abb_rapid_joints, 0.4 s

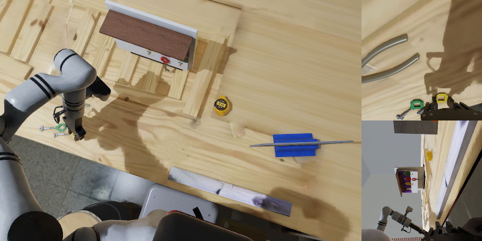R joints -42 107 -147 -56 -14 -74 85, 82 -32 27, 69 72 -6, -3 -4 -100, 17. L joints -35 -69 127 73 106 103 186, 187 432 16, -43 22 -88, -46 -89 0, 28. Camera 173 51 794, 21 7 -97, 32 -95 0
T_ROB_R: MoveAbsJ [-41.6,106.9,-147.5,-56.0,-14.5,-73.9,85.4], vmax, fine, tool0;
T_ROB_R: g_MoveTo 17.1;
T_ROB_L: MoveAbsJ [-35.0,-68.8,127.5,73.3,106.1,102.5,185.6], vmax, fine, tool0;
T_ROB_L: g_MoveTo 27.8;

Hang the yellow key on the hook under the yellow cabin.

T_ROB_R: g_MoveTo 17.9;
T_ROB_L: MoveAbsJ [-35.0,-65.7,124.7,76.6,103.5,104.6,184.4], vmax, fine, tool0;
T_ROB_L: g_MoveTo 15.2;
